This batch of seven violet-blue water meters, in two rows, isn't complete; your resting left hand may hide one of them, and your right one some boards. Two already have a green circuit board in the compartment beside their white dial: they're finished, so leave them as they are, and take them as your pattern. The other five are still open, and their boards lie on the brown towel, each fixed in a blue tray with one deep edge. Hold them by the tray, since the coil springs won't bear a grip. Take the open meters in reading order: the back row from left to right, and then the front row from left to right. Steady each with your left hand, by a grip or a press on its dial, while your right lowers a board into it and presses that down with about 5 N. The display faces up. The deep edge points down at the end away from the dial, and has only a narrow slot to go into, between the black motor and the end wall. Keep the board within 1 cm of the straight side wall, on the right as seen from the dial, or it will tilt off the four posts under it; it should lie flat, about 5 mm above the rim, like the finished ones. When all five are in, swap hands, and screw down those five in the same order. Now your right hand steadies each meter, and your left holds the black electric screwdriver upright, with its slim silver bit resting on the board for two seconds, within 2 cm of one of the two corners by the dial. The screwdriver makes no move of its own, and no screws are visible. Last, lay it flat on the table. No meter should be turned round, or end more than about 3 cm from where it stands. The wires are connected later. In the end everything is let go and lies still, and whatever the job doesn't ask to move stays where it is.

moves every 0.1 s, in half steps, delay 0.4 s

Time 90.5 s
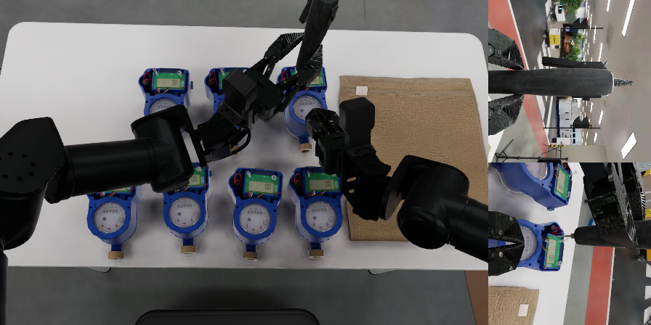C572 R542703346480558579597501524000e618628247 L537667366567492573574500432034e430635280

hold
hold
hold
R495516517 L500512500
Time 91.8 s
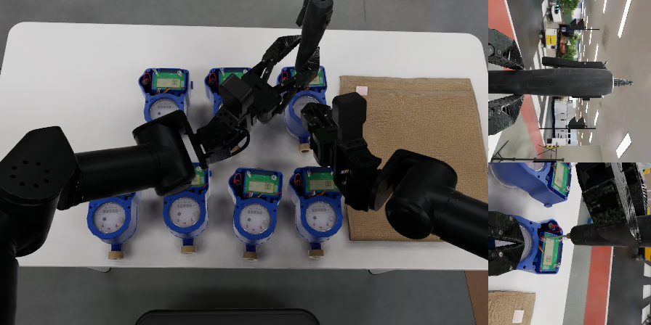C572 R541708351480557580597501524000e614632251 L537670366567489574574499433034e432640278

R500510494 L499510496
R500510494 L500510497
R500510494 L500508497
R500510494 L500508497
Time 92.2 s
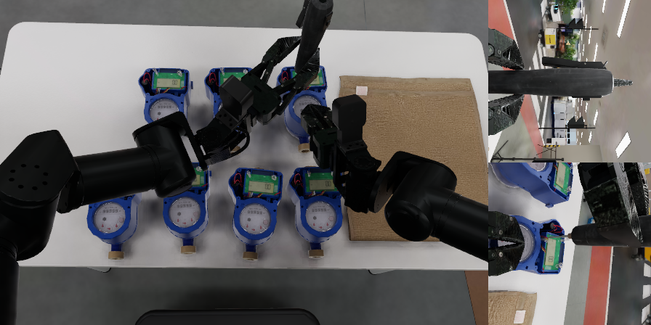C572 R541708351480556580597501524000e614632250 L537670366567489573574500433034e432641278

R500508494 L500508497
R500508494 L501508499
R500508494 L501508499
R500508494 L500506497
R500508494 L500506497
R500508494 L501506499
R500508494 L501506499
R500508494 L501506499
R500508494 L501506499
R500508494 L501506499
R500508494 L501506499
R500508494 L501506499
R500508494 L500506497
R500508494 L500506497
R500508494 L499506499
R500508494 L499506499
R500508494 L499506499
R500508494 L499506499
R500508494 L499506499
R500508494 L499506499
R500508494 L500504500
R500508494 L500504500
R500508494 L499506499
R500508494 L499506499
R500508494 L499504499
R500508494 L499506499
R500508494 L504494504
R500508494 L509482508
R500480492 L501458504
R497452489497498500500 L494434497
R469442478500488500500 L456434479504496496490
R442438477504482501500 L423444461506492494490e411480483
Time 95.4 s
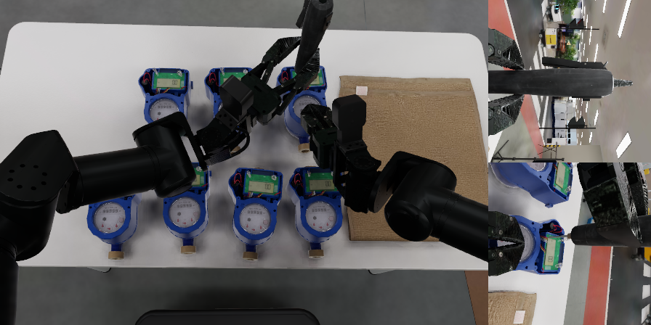C572 R541708351480556580597501524000e614632250 L537671366567490573574499432034e431641278

R413456457504474501500 L396466443504492496490e389488464
R400464447504470501500 L388466435503492494490
R393474440503466503500 L385468432503490494490
R392474442503466503500e485518510 L386470430503490494490
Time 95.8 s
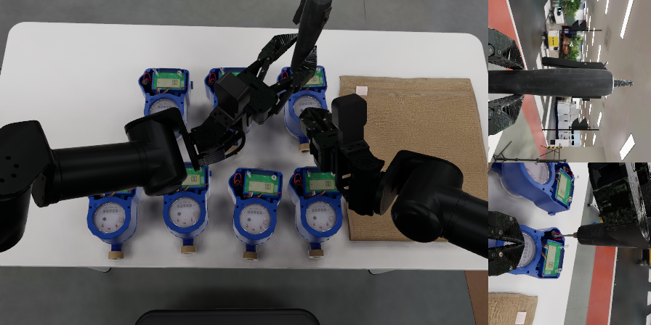C572 R537703346476559577596501529000e616629249 L532665363566492575575500434034e423636278

R395480442503468500500e480524514 L386470430503492494490
R390482440503468503500 L383474433503492494490e406486413
R390484440503468503500 L382474435503490494490e411486402
R393486440503468503500 L380478433501490496490
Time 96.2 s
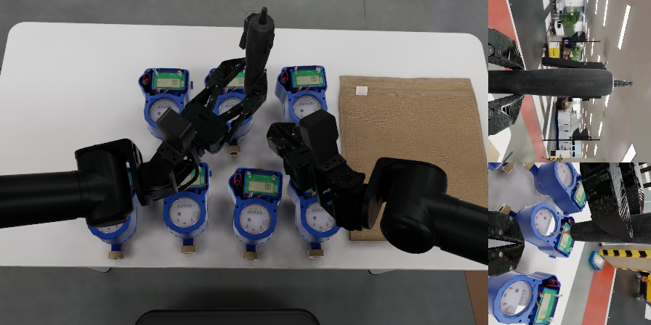C572 R518700334460559570587500549000e615629251 L509664349561492579579501439034e401633268

R392484442503468503500 L382476432503490494490
R395486442503468503500 L382478432503490494490
R393486440503468503500e451526530 L382486432501490496490
R396488443501468501500e447528529 L380490433503488497490
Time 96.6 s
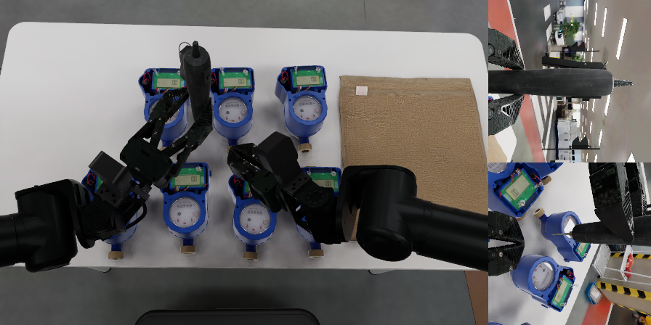C572 R498699320445559559574501568000e610633255 L485664334556492583583501444034e384630251

R395492445501470501500 L382498432503488497490
R395494447503470503500 L383504433503490497490
R396504443503468503500 L405504449503492497490
R400510444503470503500 L426502464503494497490
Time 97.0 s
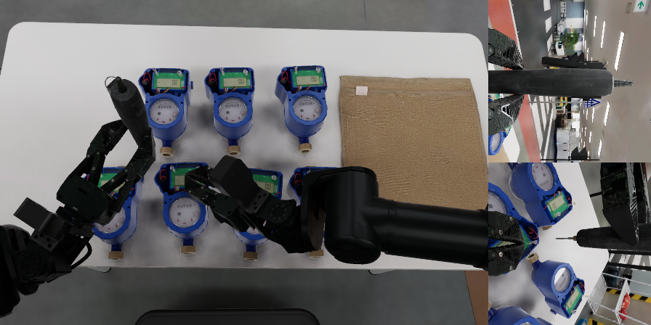C572 R477699307433559545556501583000e601637262 L461664320550491586586500450034e372623232

R420508458501476501500 L463492483
R439504471503482500500 L484488499
R469496495504492501500e476512502 L499480504
R489492503e494510494 L499480504
